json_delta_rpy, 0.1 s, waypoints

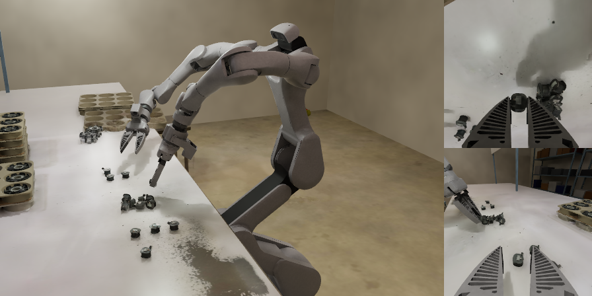R 424 -282 106, 45 78 -44, 87 -50 0, 57. L 384 -8 68, 40 -16 -90, 37 93 0, 32. Base. Camera 751 1663 820, -34 -88 -34, -93 36 0

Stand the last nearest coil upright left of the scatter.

{"right": {"position": {"x": 0.2, "y": 0.4, "z": 0.6}, "rotation": {"roll": -0.5, "pitch": 0.1, "yaw": 0.0}, "grip": 0.48}, "left": {"position": {"x": 0.7, "y": -0.4, "z": 9.1}, "rotation": {"roll": -0.3, "pitch": -0.4, "yaw": 0.4}, "grip": 0.15}, "base": {"forward": -0.1, "left": -0.1, "turn_left": 0.0}}
